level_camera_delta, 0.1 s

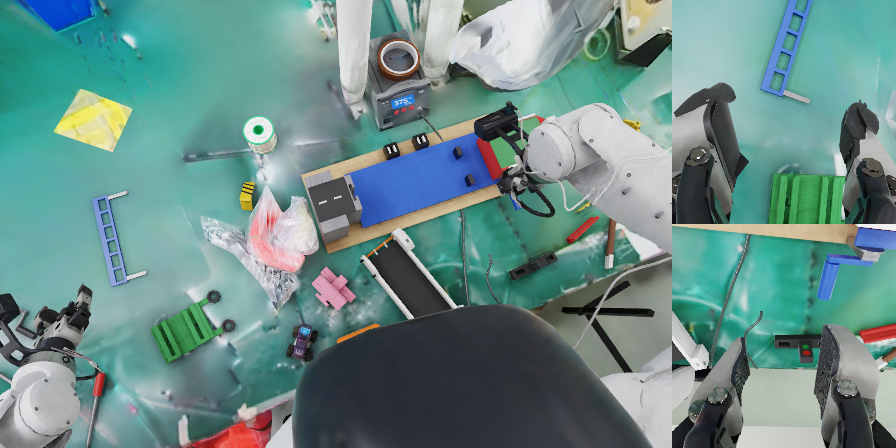R 333 846 266, 1 100 6, 90 -3 43, 45. L -474 849 46, -25 68 69, 78 -28 56, 62. Camera 1044, 0 98 22, 100 0 0

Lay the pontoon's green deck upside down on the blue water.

R474518478495495498490 L531522489498493493491
